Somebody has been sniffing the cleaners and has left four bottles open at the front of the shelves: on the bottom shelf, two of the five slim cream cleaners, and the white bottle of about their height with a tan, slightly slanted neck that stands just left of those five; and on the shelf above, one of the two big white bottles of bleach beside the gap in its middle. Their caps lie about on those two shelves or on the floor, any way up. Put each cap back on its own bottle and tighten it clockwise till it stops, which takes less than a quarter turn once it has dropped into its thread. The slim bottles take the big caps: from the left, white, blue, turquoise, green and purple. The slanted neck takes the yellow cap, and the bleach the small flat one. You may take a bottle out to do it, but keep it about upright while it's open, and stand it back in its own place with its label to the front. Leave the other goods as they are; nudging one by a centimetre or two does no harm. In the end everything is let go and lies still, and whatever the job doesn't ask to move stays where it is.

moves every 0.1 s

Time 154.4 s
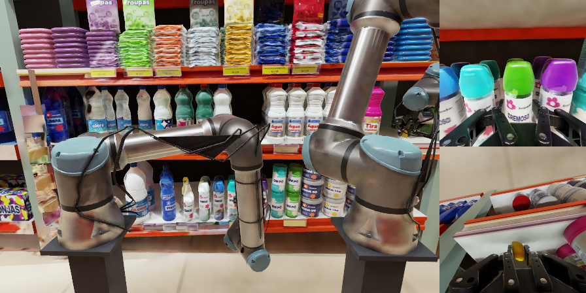C515 R701563524512582556402500522028 L533640537504526596600502495061

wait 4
L499501492500501500500
L497504471502504500500
L493506445504507500500
L487506425505510500500
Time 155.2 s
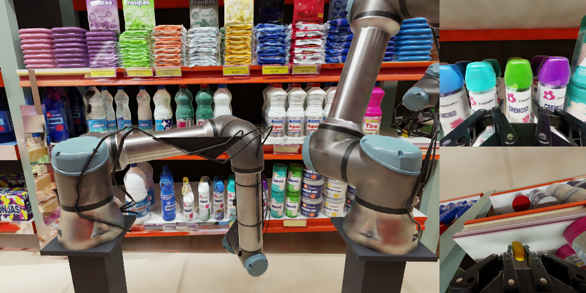C515 R701563524512582556402500522028 L532641531507525597600502493061

L482505418506511500500
L482502429505510500500
L486500450504507500500
L491499469502505500500
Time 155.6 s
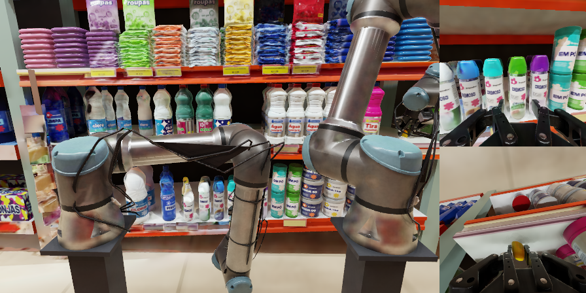C515 R701563524512582556402500522028 L528642514515521597599502485061

L495499484
L497500492
L499500496
hold
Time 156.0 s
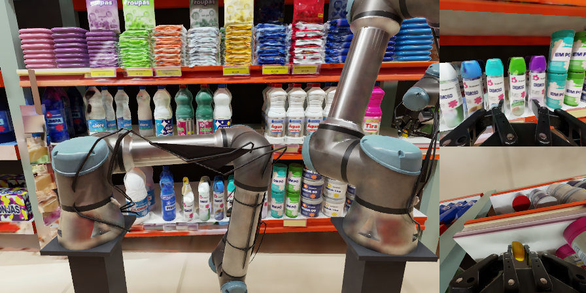C515 R701563524512582556402500522028 L527642511516520597598502483061

hold
hold
L492501504
L472505514500498499500
L442510526500496499500
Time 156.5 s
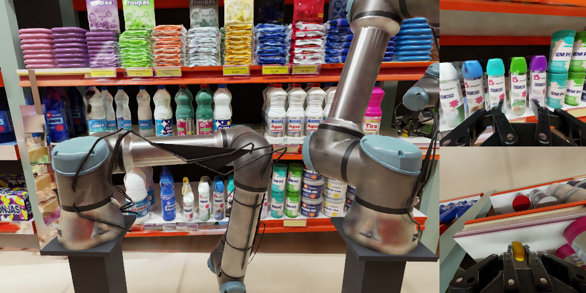C515 R701563524512582556402500522028 L525642511516520597599502483061

L408515536500494499500
L377517540501493498500
L397513532501494499500
L383511527502494498500
